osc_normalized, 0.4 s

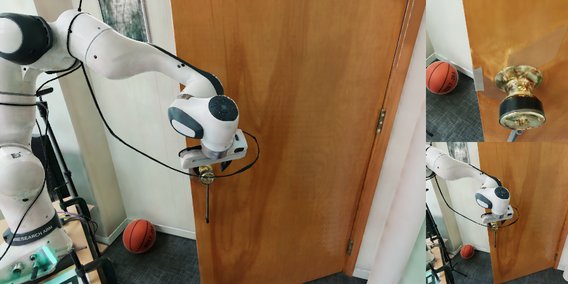R 508 -224 33, 24 53 -81, 91 -41 0, 79. Camera 102 -777 431, 56 73 -39, 78 -63 -5

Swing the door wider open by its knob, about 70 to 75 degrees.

[0.020, 0.042, -0.048, 0.022, -0.016, -0.001, -1.00]
